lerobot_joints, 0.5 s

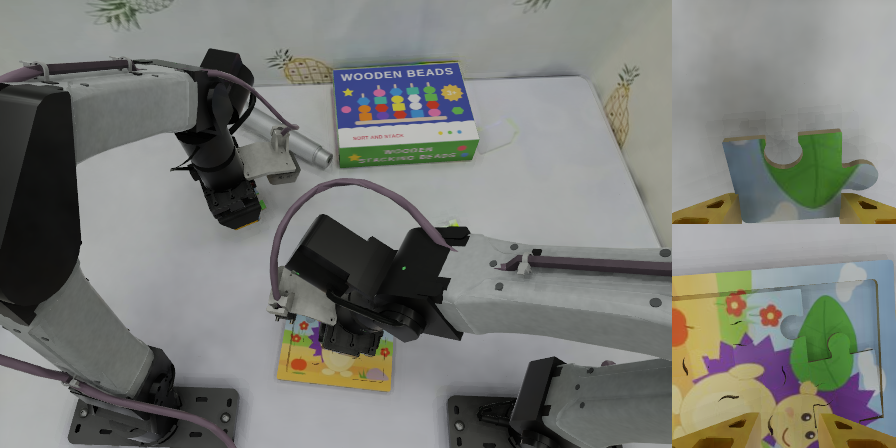R joints 64 75 37 -32 2 -18, 119 9 54, 18 31 -94, 98 -17 13, 23. L joints -13 97 59 -48 2 52, 294 162 49, 8 -4 -100, -90 -43 -5, 40. Camera -77 -8 635, 50 3 -87, 4 -100 -2
{"right_j1.pos": 64.4, "right_j2.pos": 74.9, "right_j3.pos": 36.9, "right_j4.pos": -31.7, "right_j5.pos": 2.0, "right_j6.pos": -17.5, "right_grip.pos": 25, "left_j1.pos": -12.8, "left_j2.pos": 96.7, "left_j3.pos": 59.1, "left_j4.pos": -47.7, "left_j5.pos": 1.7, "left_j6.pos": 51.9, "left_grip.pos": 43}

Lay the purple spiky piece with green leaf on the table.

{"right_j1.pos": 59.7, "right_j2.pos": 89.9, "right_j3.pos": 52.6, "right_j4.pos": -40.3, "right_j5.pos": -0.3, "right_j6.pos": -25.8, "right_grip.pos": 26, "left_j1.pos": -7.7, "left_j2.pos": 103.2, "left_j3.pos": 66.3, "left_j4.pos": -48.1, "left_j5.pos": 0.3, "left_j6.pos": 48.9, "left_grip.pos": 39}
